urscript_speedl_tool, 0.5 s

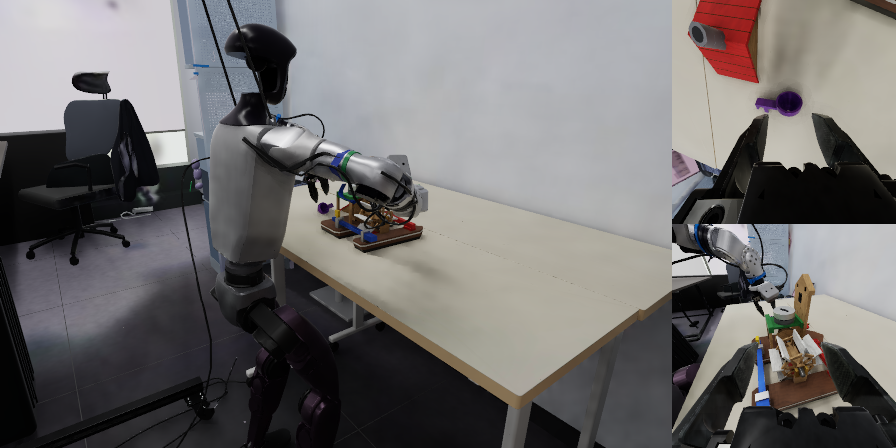R 112 272 1016, -30 14 94, 95 1 30, 67. L -48 361 1290, 17 97 17, -58 24 -78, 47. Camera 424, 0 33 94, 100 0 0

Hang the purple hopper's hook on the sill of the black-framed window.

speedl(in_tool([0.000, 0.000, 0.000, 0.00, 0.00, 0.00]), a=5) # right
rq_move(43) # right
speedl(in_tool([0.003, 0.001, 0.055, 0.00, 0.00, 0.00]), a=5) # left
rq_move(106) # left
